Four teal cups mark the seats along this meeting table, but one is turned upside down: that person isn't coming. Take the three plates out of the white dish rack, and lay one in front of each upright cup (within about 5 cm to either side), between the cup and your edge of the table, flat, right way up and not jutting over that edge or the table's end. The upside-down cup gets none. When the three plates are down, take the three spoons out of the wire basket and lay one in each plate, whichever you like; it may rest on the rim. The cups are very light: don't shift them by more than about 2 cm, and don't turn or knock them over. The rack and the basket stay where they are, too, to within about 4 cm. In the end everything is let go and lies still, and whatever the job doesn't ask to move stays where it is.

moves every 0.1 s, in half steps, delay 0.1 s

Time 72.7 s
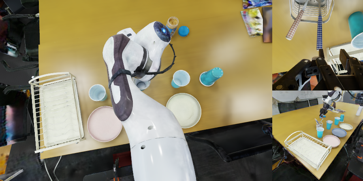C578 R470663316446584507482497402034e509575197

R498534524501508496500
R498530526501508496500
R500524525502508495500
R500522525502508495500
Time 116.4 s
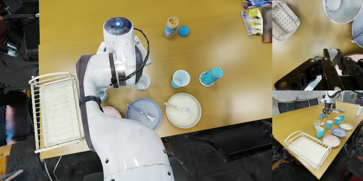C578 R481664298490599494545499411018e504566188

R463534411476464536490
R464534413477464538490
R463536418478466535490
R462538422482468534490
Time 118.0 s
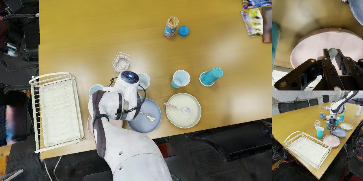C578 R465700257469590470563496423018e506565186

R480522477506492506490
R480520484504492507490
R478518493504492507490
R478518499504490507490
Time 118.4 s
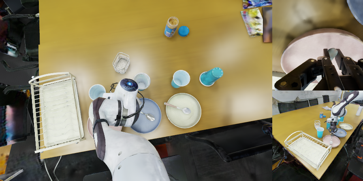C578 R465704252470591471563496423018e506565186

R477512506504490507490
R478512510504490507490
R481514511504490507490
R481512513504492507490
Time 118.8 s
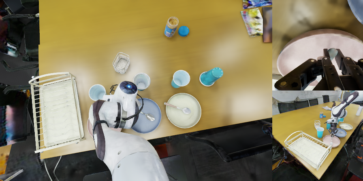C578 R464707251470591471563496423018e506565187

R483514512504490507490
R484514514503490508490
R484514514503490508490
R486514513504490507490
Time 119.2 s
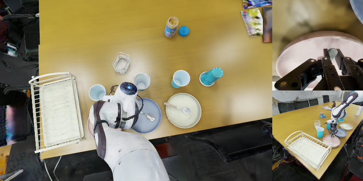C578 R464709251469591471563496422018e507566188

R487510517504490507490
R487506517504490507490
R486502515504490505490
R486498515504490505490
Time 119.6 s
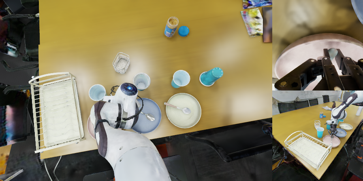C578 R464710251469591471563497422018e507567189

R486498515504490505490
R487498517504490505490
R487498517504492505490
R488498515502494506490
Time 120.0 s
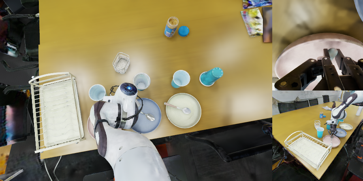C578 R463710252469591472565498424018e507567189

R493500511
R496500506
hold
R497498497
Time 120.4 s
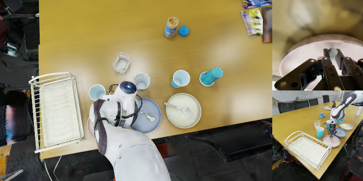C578 R462710254468591472567500425018e507568190

R499496496
R500496494
R502494495
R502496495
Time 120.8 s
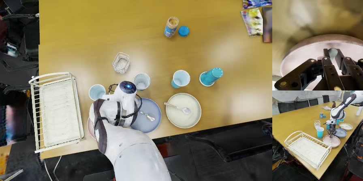C578 R462711254468590472567500425018e507568190

R502496495
R501496497
R501496497
hold
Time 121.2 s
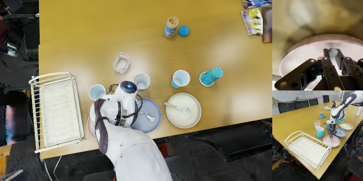C578 R462710253468590471567500425018e507568190

hold
R500496500499500498514
R500496500499500498514
R500496500501500497514
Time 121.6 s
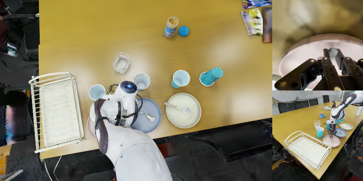C578 R462710253468590471567500425025e507568190

R500496500501502497507
R505478502
R508462504
R511442519501510497500
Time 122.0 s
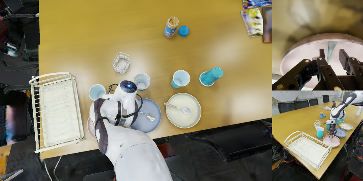C578 R462709254468590471567500426032e507567189

R517426537501516496500
R519426555500530494500
R519434567499540492500
R519448574499548492500
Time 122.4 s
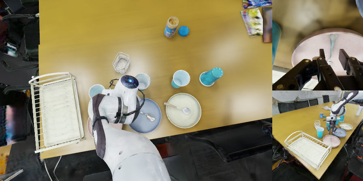C578 R464698261467591476559500419032e506564186

R519458578499552492500
R518466583497554491500
R517470587499554490500
R512474591499556490500
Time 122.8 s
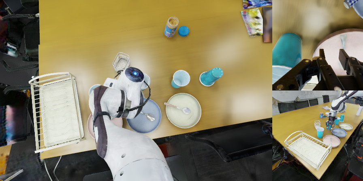C578 R467690272465592484537498407032e506563184

R509476594499556490500
R509480599501556491500
R508484603501556491500
R509490607503558490500
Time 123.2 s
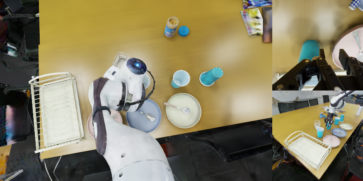C578 R469683283466594493511496401032e505564185

R510494609503558490500
R513496610502558489500
R513496610502556489500
R516496613502556487500
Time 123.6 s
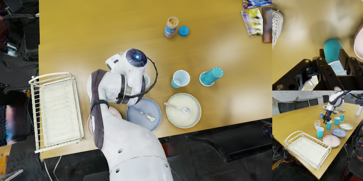C578 R470678296468595502483496401032e503566188

R518496614502554487500
R520498612502546487500
R518502606502538487500
R516512583502526489500
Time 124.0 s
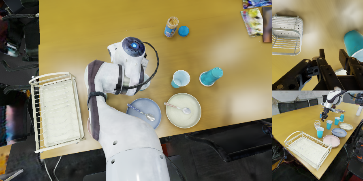C578 R471673309472596509461498408032e502569192

R514516571501516489500
R515518562499510492500
R514518554497508492500
R513524550497506492500
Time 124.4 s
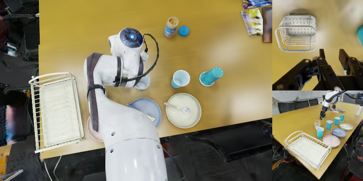C578 R472672316473596512455499410032e501573196

R511530545497504492500
R509534537499504492500
R506538530499502492500
R505540521499502490500
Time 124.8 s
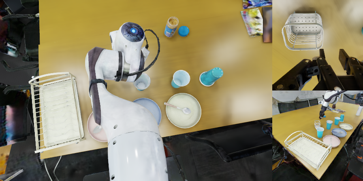C578 R472673320473596512455498411032e501576198

R507542519499502490500
R506542517499504490500
R506542517499504492500
R508538516499504492500
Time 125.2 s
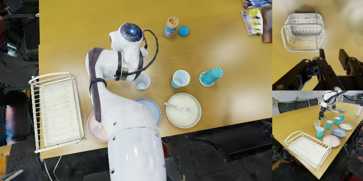C578 R471675320473596511455498411032e500578200

R510532518501504491500
R510528518501504491500
R510524518501504491500
R510524518501504491500
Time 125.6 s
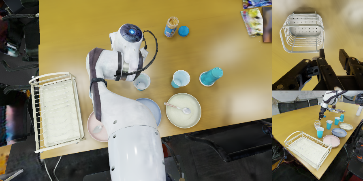C578 R471676321473596510455497411032e500579200

R510526516501504491500
R507524514502502493500
R504518511
R501508510
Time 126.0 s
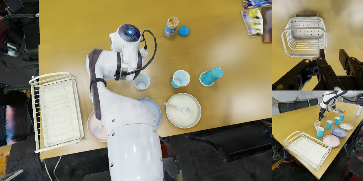C578 R472679322477597510454499411032e500580201

R503500508
R501496504
R502494499
hold
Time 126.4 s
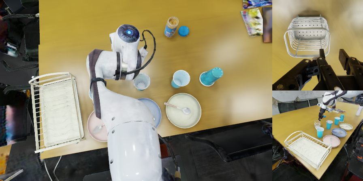C578 R472679323477597512454500411032e499581202

R501498496
R501498496
R501498496
R501498496
R501498496
R501498496
R501498496
R497520497500496500500
R495542498500492500500
R492558501500490500500
R487568505500488500500
